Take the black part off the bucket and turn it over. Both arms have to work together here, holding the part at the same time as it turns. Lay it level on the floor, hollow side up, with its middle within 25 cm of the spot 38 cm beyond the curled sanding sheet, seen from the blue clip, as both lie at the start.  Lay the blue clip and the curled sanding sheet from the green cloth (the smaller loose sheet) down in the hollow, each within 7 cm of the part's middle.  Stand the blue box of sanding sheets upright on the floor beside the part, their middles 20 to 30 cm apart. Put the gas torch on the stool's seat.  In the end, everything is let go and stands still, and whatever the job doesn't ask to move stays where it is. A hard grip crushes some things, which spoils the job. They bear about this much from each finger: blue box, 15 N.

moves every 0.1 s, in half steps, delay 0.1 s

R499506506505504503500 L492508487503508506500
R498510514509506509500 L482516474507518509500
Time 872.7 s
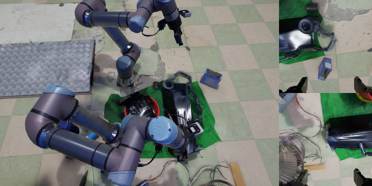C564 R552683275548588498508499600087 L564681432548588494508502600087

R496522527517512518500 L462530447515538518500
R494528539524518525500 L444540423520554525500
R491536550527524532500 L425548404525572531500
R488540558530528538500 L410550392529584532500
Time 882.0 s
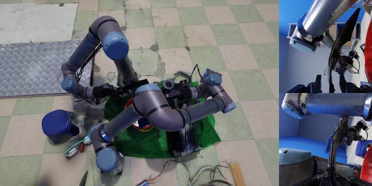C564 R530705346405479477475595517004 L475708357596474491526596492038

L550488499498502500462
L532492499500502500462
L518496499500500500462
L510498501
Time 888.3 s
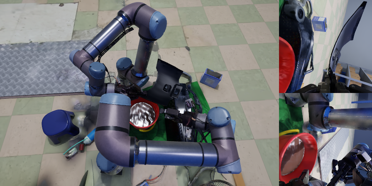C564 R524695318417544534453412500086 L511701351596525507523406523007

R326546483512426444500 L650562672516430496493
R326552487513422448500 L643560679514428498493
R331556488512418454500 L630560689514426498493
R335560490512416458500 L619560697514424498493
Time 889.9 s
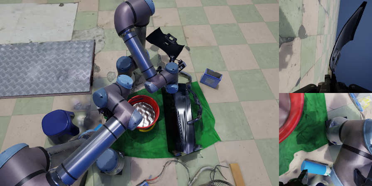C564 R454724312468587462480455413087 L559730446507519598489403520007

R396570483519406493500 L548582703490396485493
R396570483519406493500 L545588702490396483493
R394570483522408497500 L540594694489396481493
R393570485522408497500 L536598691489396479493
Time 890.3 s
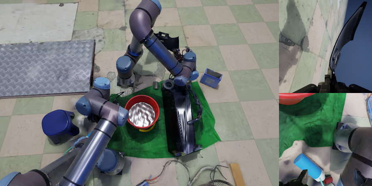C564 R441733310487591460514462409087 L565739470466524591475404516007

R391570483524408501500 L529598672489402479493
R386570482525408503500 L523598656489408481493
R390582482525416504500 L515618621492426485493
R394594481523422505500 L509636592494442489493
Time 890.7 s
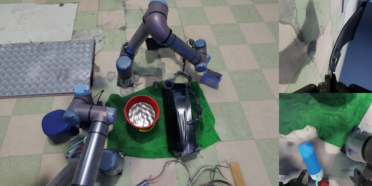C564 R428741309501594467547470417087 L569751490435532569463408507007

R415612482519438505500 L507640560497462492493
R433628485513454504500 L503636536497478496493
R456630488508470503500 L501608520500488498493
R475630492504482501500 L501582510
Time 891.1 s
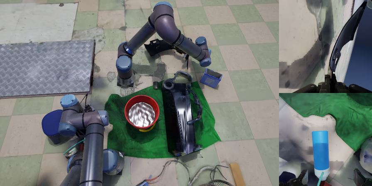C564 R417754307507597476569478431087 L570767499424535555459409501007

R487608494502490502500 L501552504500498498523
R493588495 L500532502500498500523
R497558496 L500518502500500500523
R497536496 L498510502500500500523
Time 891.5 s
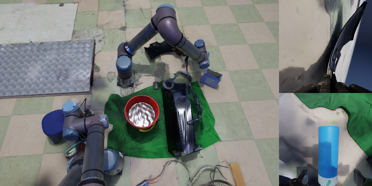C564 R415767306508597478573479435087 L570774500424536554458409500010

R500520498 L498506502500500500516
R500510498
R500504500
hold
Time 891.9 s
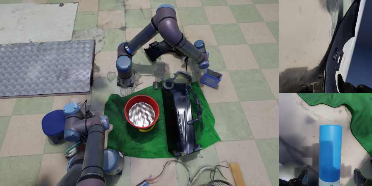C564 R415771306508597478573479435087 L570775500424536554458409500030

hold
hold
hold
hold
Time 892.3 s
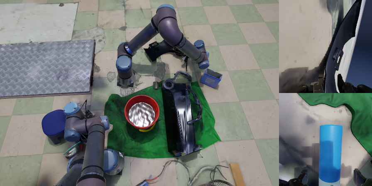C564 R415771306508597478573479435087 L570776500424536554458409500029

R500506498 L507496495
R502514498 L513494490
R502514498 L515494490
R503520495 L518494485
R503522495 L520494485
R503518495 L518494485
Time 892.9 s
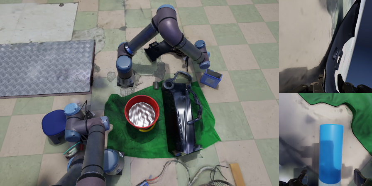C564 R415773306508597478573479435087 L571775499423536554458409500029

R503522495 L520494485
R503522495 L522494485
R504520497 L518494487
R504522497 L520494485
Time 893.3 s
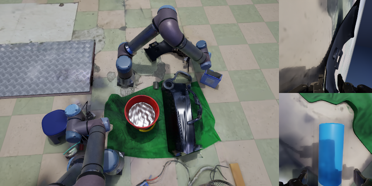C564 R415775305508597478573480435087 L573774497423536554458409500029

R504524497 L522494485
R504520497 L518494485
R504520497 L520494485
R505522495 L522494485
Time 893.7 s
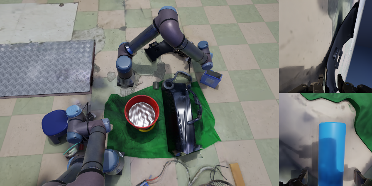C564 R416778305508597478573480435087 L576774496423536554458409500029

R504518497 L518494487
R504514497502502498460 L513496490
R502510500500502498460 L509498493
R502506500500502498460 L505498495
